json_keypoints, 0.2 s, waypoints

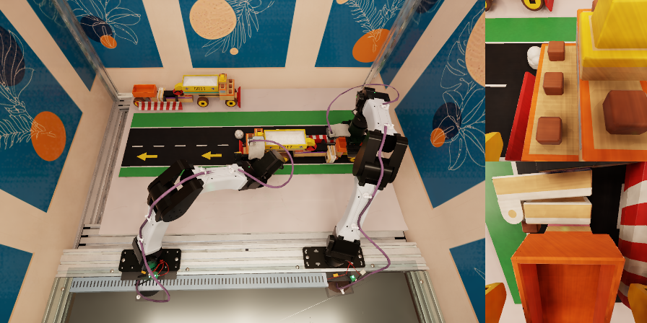R 403 -417 78, -2 -1 -100, 100 -5 -1, 86. L 362 -49 84, 85 3 -53, 3 -100 -1, 92. Camera -166 -1 943, 50 -1 -87, -1 -100 0
{"right": {"points": [404.9, -416.1, 197.6, 349.9, -414.2, 78.4, 456.2, -419.6, 76.8]}, "left": {"points": [260.4, -53.0, 146.7, 364.0, -105.2, 82.9, 360.8, 6.7, 84.5]}}

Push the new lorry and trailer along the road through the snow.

{"right": {"points": [403.9, -414.6, 201.6, 351.3, -412.8, 81.5, 456.7, -418.7, 81.6]}, "left": {"points": [259.7, -54.9, 144.8, 360.3, -110.6, 78.8, 360.0, 2.4, 79.8]}}
